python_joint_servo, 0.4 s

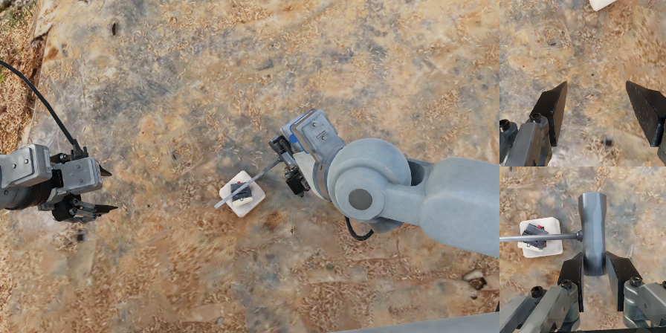R joints -35 48 -45 109 84 -41 49, 345 -64 135, 30 19 -94, 50 -87 -1, 20. L joints 68 -42 -15 -98 11 13 69, 333 223 163, 5 -49 -87, -100 -10 0, 51. Camera 114 36 1188, 22 -3 -98, -12 -99 0
right.servo_j([-0.603, 0.842, -0.792, 1.894, 1.468, -0.713, 0.856])
right.gripper.move(0.020)
left.servo_j([1.185, -0.732, -0.270, -1.707, 0.200, 0.227, 1.204])
left.gripper.move(0.051)

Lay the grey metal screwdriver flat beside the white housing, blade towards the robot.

right.servo_j([-0.292, 0.924, -1.109, 1.768, 1.350, -0.724, 0.550])
right.gripper.move(0.000)
left.servo_j([1.192, -0.699, -0.264, -1.695, 0.164, 0.208, 1.182])
left.gripper.move(0.052)
